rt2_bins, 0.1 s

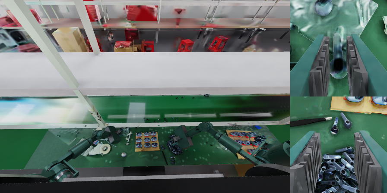R 288 -234 141, -7 49 -87, 99 15 0, 25. L 398 218 30, 26 -42 -87, -84 -54 1, 13. Base. Camera 60 0 1007, 64 -2 -76, -2 -100 1

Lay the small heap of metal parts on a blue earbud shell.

0 128 128 128 128 128 128 174 128 127 133 128 128 128 227 128 128 128
